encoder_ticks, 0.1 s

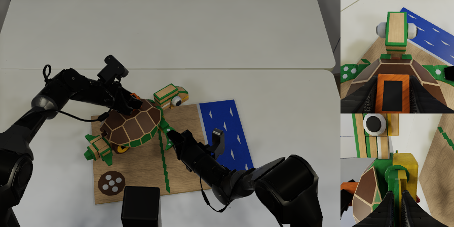R joints 39 111 -38 -1 -57 91, 355 -6 136, 75 64 -18, -15 -11 -98, 5. L joints -13 101 -79 -45 47 57, 413 100 208, 36 -62 -69, -75 -63 18, 28. Camera -239 -34 1082, 58 3 -82, 6 -100 0
2492,3316,1617,2033,1398,3084,5,1898,3192,1152,1534,2583,2702,28

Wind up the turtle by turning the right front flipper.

2492,3313,1614,2034,1404,3074,0,1898,3192,1152,1534,2583,2702,0
